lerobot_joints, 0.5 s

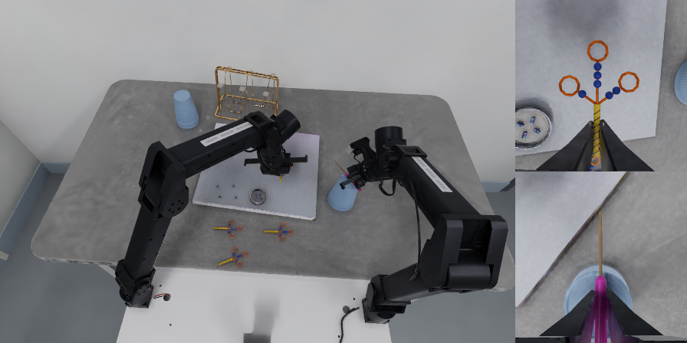R joints 1 82 59 -41 -14 -27, 333 -251 126, 38 25 -89, 54 -84 -1, 8. L joints -45 122 110 -61 5 -41, 334 -48 119, 13 -27 -95, -9 -96 26, 4. Camera -166 2 853, 57 2 -82, 6 -100 2
{"right_j1.pos": 1.4, "right_j2.pos": 82.3, "right_j3.pos": 59.1, "right_j4.pos": -41.4, "right_j5.pos": -14.2, "right_j6.pos": -27.4, "right_grip.pos": 9, "left_j1.pos": -44.6, "left_j2.pos": 121.8, "left_j3.pos": 110.0, "left_j4.pos": -60.7, "left_j5.pos": 4.6, "left_j6.pos": -40.9, "left_grip.pos": 5}

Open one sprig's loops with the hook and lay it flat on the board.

{"right_j1.pos": 1.4, "right_j2.pos": 82.7, "right_j3.pos": 57.6, "right_j4.pos": -39.3, "right_j5.pos": -14.5, "right_j6.pos": -27.9, "right_grip.pos": 0, "left_j1.pos": -46.4, "left_j2.pos": 145.3, "left_j3.pos": 133.6, "left_j4.pos": -68.3, "left_j5.pos": -11.8, "left_j6.pos": -47.2, "left_grip.pos": 0}
